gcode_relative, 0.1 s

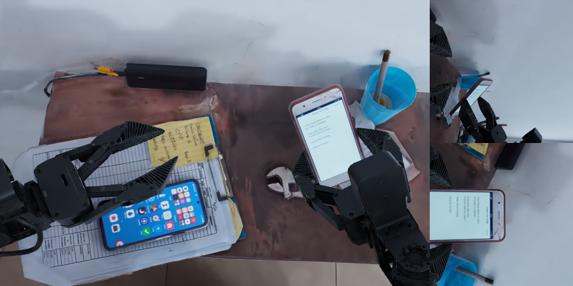R 399 -111 109, 80 24 -55, 41 -89 20, 77. L 359 116 158, 51 -86 -7, -86 -51 0, 40. Camera 163 39 775, 32 2 -95, 6 -100 0

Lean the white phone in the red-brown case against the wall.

T1 G91 G1 X14.1 Y11.8 Z-2.8 A2.4 B-3.6 C-3.8 S35.7
